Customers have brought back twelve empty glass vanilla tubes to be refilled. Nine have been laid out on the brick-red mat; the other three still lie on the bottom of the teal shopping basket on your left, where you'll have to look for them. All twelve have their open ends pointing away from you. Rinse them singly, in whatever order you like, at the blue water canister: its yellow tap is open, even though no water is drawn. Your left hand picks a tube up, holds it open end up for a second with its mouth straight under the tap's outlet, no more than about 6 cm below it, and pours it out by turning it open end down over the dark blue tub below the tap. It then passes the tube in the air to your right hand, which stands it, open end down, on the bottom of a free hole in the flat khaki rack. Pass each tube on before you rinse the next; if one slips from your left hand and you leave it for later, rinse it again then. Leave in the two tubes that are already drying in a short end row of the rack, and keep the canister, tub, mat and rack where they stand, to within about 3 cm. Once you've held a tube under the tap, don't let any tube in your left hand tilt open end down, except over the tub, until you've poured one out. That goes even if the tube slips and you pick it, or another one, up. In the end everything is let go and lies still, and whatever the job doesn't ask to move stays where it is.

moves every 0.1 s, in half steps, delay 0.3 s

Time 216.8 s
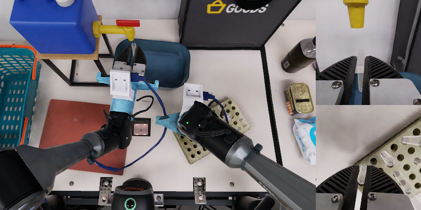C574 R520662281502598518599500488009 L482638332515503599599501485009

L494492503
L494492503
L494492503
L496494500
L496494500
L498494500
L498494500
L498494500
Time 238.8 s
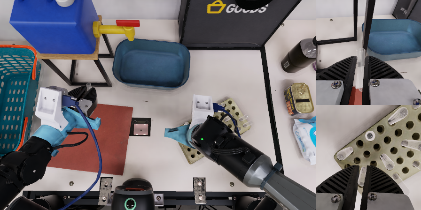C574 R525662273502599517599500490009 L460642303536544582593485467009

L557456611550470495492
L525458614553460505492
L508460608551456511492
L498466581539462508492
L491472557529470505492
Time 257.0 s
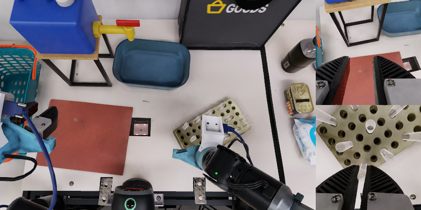C574 R530662261501598518599501490009 L437618282517572568597500475032

R498498500500500500517
R498500500500500500513
hold
hold
hold
hold
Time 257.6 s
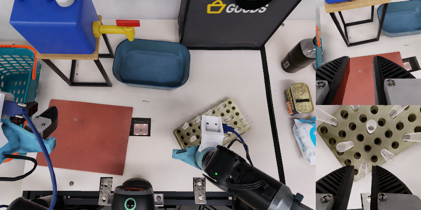C574 R530662261501598518600501490024 L437618282517572568597500475032

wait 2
R502492500
R500484498
R500466500502498502500
R498448500
R499426506511490505505
R497414512517482506505
R496408520527470506540
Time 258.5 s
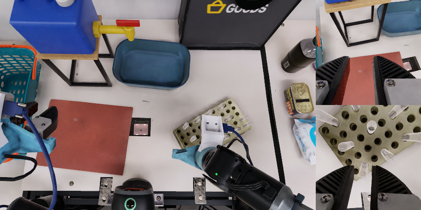C574 R530659261501598519599501490024 L437618282517572568597500475032

R497406530535462505540
R497404536539458504540
R498404538542456502535
R497412536538462500523
R497422532534468499510
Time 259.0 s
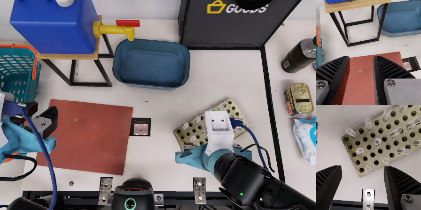C574 R529643265492593535599505510072 L437618282517572568597500475032

R498440524526476498500
R498452518520482498500
R497468510512490501500
R499478506508494503500
R498484502506496503500
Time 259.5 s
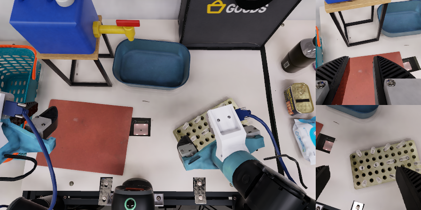C574 R528631271484585550595500531095 L437618282517572568597500475032

R496484502504496504500
R496486502
R498488502
R496488502
R496488502
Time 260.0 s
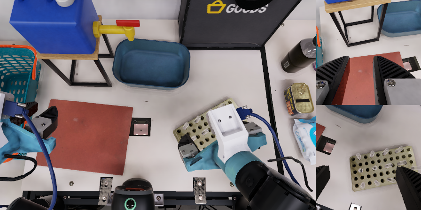C574 R528630271484584551595499533095 L437618282517572568597500475032

R496488502
R496488502
R496486502
R496488502
R496486502
R496486502
R496488502
R496488502
R496488502
R496488502
R496488502
R496488500
R496490500
R498494500
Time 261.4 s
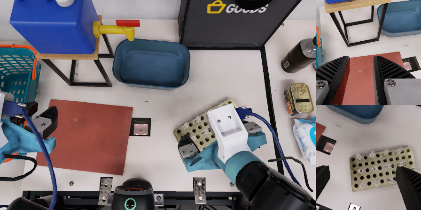C574 R528629271483584552594498534095 L437618282517572568597500475032

hold
hold
hold
hold
hold
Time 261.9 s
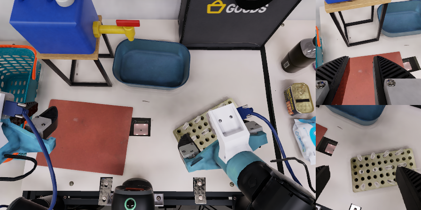C574 R528628272482583552594499534095 L437618282517572568597500475032

done
